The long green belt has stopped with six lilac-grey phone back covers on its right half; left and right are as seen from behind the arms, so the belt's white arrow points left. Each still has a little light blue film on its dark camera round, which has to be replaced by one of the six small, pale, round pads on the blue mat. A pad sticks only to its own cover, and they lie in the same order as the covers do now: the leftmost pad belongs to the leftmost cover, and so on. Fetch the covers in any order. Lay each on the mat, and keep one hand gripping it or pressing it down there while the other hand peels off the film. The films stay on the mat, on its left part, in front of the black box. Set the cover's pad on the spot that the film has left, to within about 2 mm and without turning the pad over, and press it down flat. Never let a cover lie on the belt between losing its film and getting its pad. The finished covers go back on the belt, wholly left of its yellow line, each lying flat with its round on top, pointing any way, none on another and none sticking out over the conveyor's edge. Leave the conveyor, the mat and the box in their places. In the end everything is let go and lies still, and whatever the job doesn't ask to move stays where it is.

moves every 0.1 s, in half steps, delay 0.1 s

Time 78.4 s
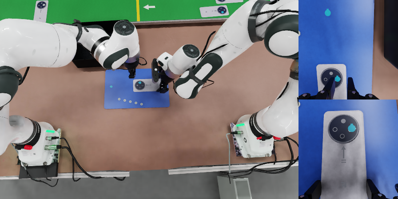C571 R513753357466594499496500600074e595601339 L482732363501600500500500600023e407592305

L521546493501494502500
L518538495499494502500
L517534492499492502500
L514528494499494502500
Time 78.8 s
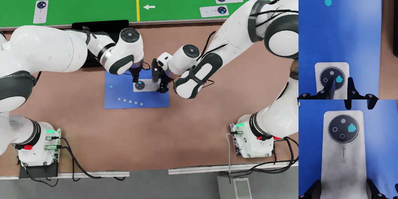C571 R513753357466594499496500600074e595601339 L486738361501600500499500600023e412596305

L512526495501494502500
L512524495501494502500
L510522494500494500500
L510522494500494500500
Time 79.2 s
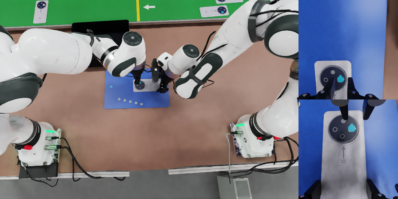C571 R513753357466594499496500600074e595601339 L488741360500600500499500600023e415598306

L507518496
L507518498
L507518498
L505514497
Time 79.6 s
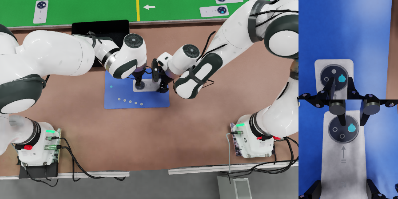C571 R513753357466594499496500600074e595601339 L489743360501600500499500600023e416599306

L502512499
L502508501
L500506500
L500506500
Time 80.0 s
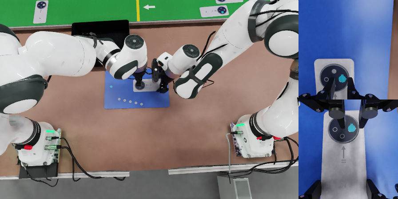C571 R513753357466594499496500600074e595601339 L489744359501600500499500600023e417600306

L500506500
L500506500
L500504500
hold
hold
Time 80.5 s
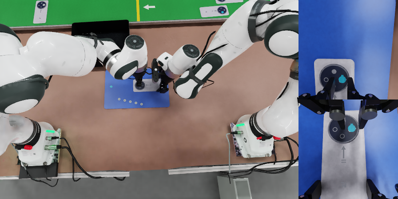C571 R513753357466594499496500600074e595601339 L489745359500600500497500600023e418600306

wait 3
L500504500
L502510501
L502514501
L502516501
L502516501
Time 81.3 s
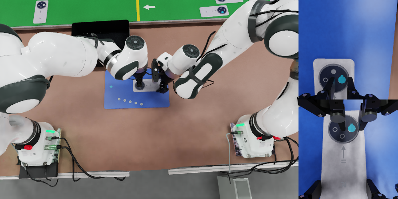C571 R513753357466594499496500600074e595601339 L489746359500600500496500600023e418601306

L502516501
L502512501
L502510501
L502508501
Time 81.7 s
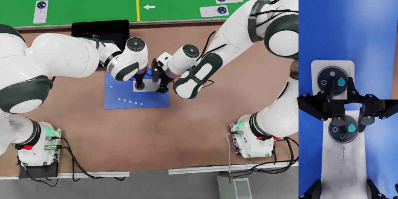C571 R513753357466594499496500600074e595601339 L489748359500600500497500600023e419602307

L502506501
L502506501
L502506499
L502504499
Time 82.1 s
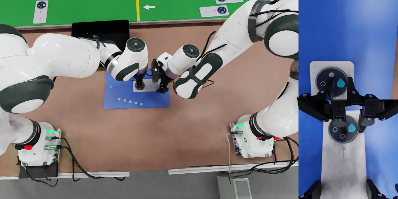C571 R513753357466594499496500600074e595601339 L489749359500600500497500600023e420602307

L502504499
hold
hold
hold
L501502498500502500481
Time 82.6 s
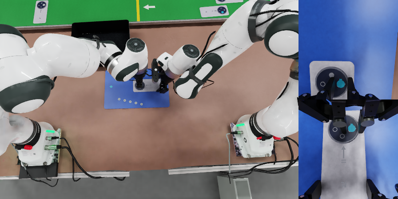C571 R513753357466594499496500600074e595601339 L489749359500600500496500600023e420603307

L501502498500502500481
L501502498500502500482
L498502499500502500494
L498502499500502500494
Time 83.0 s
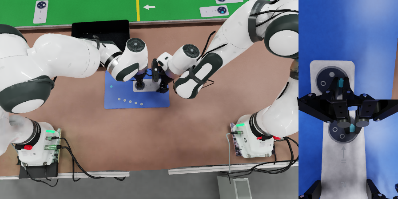C571 R513753357466594499496500600074e595601339 L490749359500600500496500600011e420603307

L498502499500502500494
hold
hold
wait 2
L498498499
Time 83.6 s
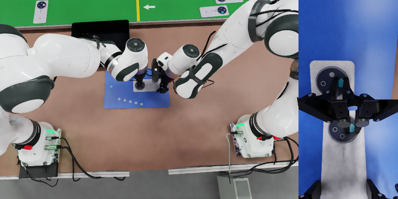C571 R513753357466594499496500600074e595601339 L490749359500600500497500600011e420603307

L500494500
L500488500
L500482500
L500474500
L500468500
L500462500
L500458500
L498458499
L498458499
L498462499
L496464499
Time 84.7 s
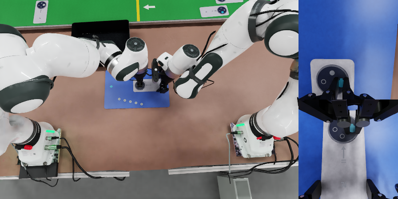C571 R513753357466594499496500600074e595601339 L490748360501600500497500600011e419602307

L492468498
L490472497
L490480497
L490490497
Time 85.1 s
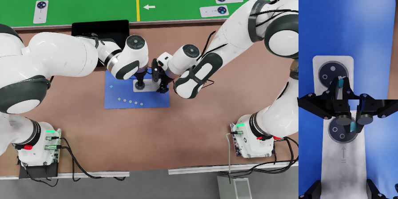C571 R513753357466594499496500600074e595601339 L491744360501600500497501600011e418601306

L490498499
L490504499
L492506500
L496504499
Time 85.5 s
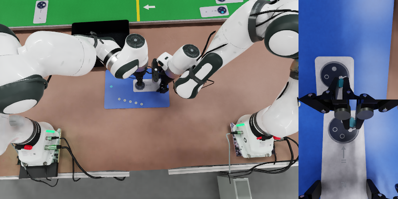C571 R513753357466594499496500600074e595601339 L490744359500600499497501600011e417600306

hold
hold
L504500501
L504500501
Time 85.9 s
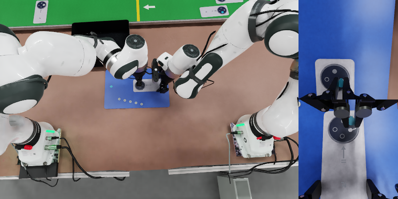C571 R513753357466594499496500600074e595601339 L489744359500600500497500600011e417600306

L503500503
L503500503
hold
hold
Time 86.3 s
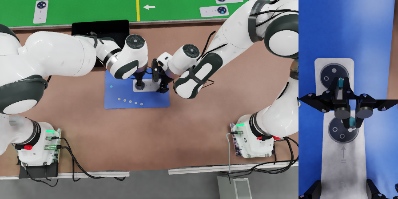C571 R513753357466594499496500600074e595601339 L489744359500600500497500600011e417600306

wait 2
L494500500
L485500500
L464500502
L447498504
L429496507
